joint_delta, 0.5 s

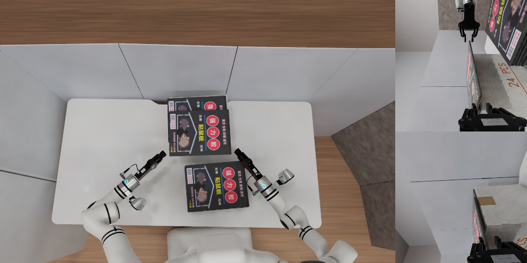R joints 5 98 -139 -75 30 -39 93, 403 -102 210, 80 60 0, -1 0 -100, 26. L joints -43 -91 60 -43 -116 -106 251, 399 200 212, 67 -74 0, -1 0 -100, 25. Camera 184 62 1372, 26 0 -97, -2 -100 0

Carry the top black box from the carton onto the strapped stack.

R501547509496501530458501 L472482491462494511533501
